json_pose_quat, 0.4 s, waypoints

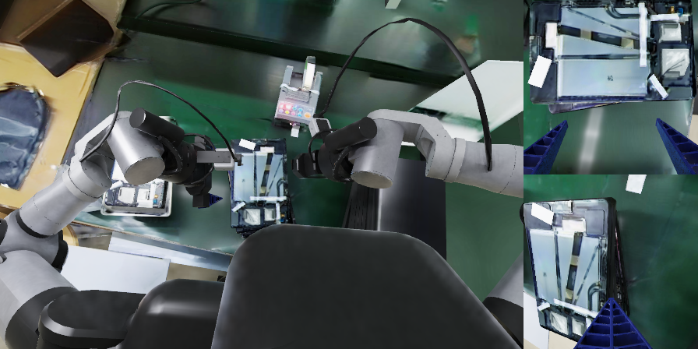R 325 -54 155, 11 39 -92, 16 -92 -37, 0. L 300 145 156, 4 -45 -89, -100 -9 0, 103. Camera 134 27 895, 24 2 -97, 7 -100 0
{"right": {"position": [0.325, -0.054, 0.155], "rotation": [0.192, -0.976, -0.067, -0.071], "gripper": 0.000}, "left": {"position": [0.300, 0.145, 0.156], "rotation": [0.158, 0.719, -0.654, 0.173], "gripper": 0.103}}

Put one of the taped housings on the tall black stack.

{"right": {"position": [0.325, -0.052, 0.140], "rotation": [0.191, -0.977, -0.067, -0.071]}, "left": {"position": [0.299, 0.144, 0.141], "rotation": [0.160, 0.719, -0.654, 0.171]}}
